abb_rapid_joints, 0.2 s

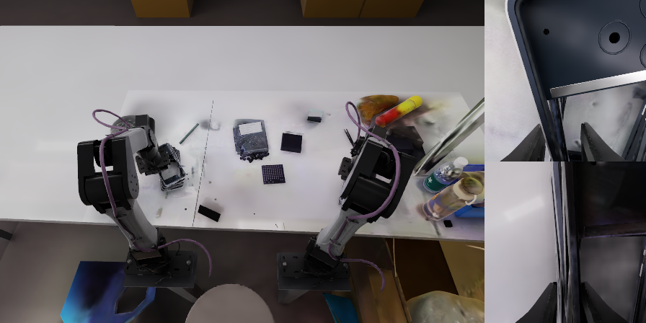R joints -29 101 58 -38 -1 -6, 286 -384 44, 14 -6 -99, -39 -92 0, 16. L joints 10 100 57 -38 -2 -13, 317 291 44, 14 7 -99, 39 -92 -1, 25. Camera -172 -29 879, 53 2 -84, 2 -100 -1
T_ROB_R: MoveAbsJ [-28.6,100.8,57.6,-38.2,-0.7,-5.8], vmax, fine, tool0;
T_ROB_R: g_MoveTo 16.4;
T_ROB_L: MoveAbsJ [9.6,100.0,57.1,-38.5,-2.1,-13.3], vmax, fine, tool0;
T_ROB_L: g_MoveTo 25.0;

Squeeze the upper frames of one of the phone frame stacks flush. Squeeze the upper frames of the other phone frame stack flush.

T_ROB_R: MoveAbsJ [-28.6,100.8,57.6,-38.1,-0.8,-5.8], vmax, fine, tool0;
T_ROB_R: g_MoveTo 4.8;
T_ROB_L: MoveAbsJ [9.8,99.9,57.0,-37.8,-2.0,-13.2], vmax, fine, tool0;
T_ROB_L: g_MoveTo 12.6;
